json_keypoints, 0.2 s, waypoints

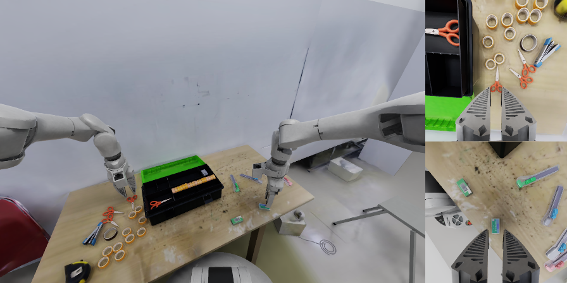R 378 -236 53, 1 0 -100, 97 -23 1, 41. L 425 438 65, 10 5 -99, -50 87 -1, 30. Base. Camera -120 26 672, 87 0 -50, -1 -100 -1
{"right": {"points": [376.4, -236.1, 173.0, 347.8, -228.8, 52.8, 407.3, -242.8, 53.3]}, "left": {"points": [413.0, 432.4, 184.3, 412.5, 459.5, 64.8, 437.5, 416.3, 65.3]}, "base": [0.0, 0.0, 0.000]}

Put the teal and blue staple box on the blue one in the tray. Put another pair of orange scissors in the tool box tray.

{"right": {"points": [374.5, -239.9, 170.3, 343.6, -233.4, 50.4, 405.0, -246.9, 50.3]}, "left": {"points": [412.4, 432.7, 173.3, 411.7, 460.5, 53.8, 437.0, 415.7, 54.3]}}
